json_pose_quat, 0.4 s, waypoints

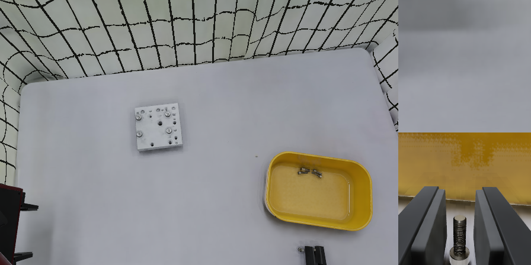R 288 -174 24, 100 -6 -1, -6 -100 0, 14. L 378 433 132, 0 0 -100, 100 -2 0, 78. Camera 376 111 720, 30 -5 -95, -7 -100 3
{"right": {"position": [0.288, -0.174, 0.024], "rotation": [0.022, 0.711, -0.023, 0.703], "gripper": 0.014}, "left": {"position": [0.378, 0.433, 0.132], "rotation": [0.001, -0.713, -0.702, 0.000], "gripper": 0.078}}

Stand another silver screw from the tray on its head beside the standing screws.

{"right": {"position": [0.286, -0.173, 0.043], "rotation": [0.015, 0.711, -0.035, 0.702], "gripper": 0.013}}
